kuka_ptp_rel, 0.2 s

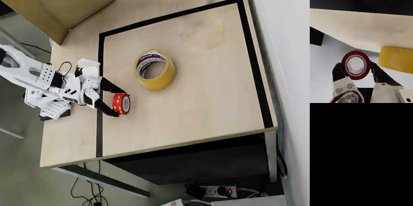R joints 16 -33 92 -33 -74, 196 -64 54, 86 -24 -45, 17 96 -20, 51. Camera 481 -377 631, -30 43 -85, 94 -4 -35

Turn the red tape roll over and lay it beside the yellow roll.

PTP_REL {A1 -0.06, A2 16.02, A3 -0.78, A4 -16.45, A5 -5.57}
GRIP(30.5)
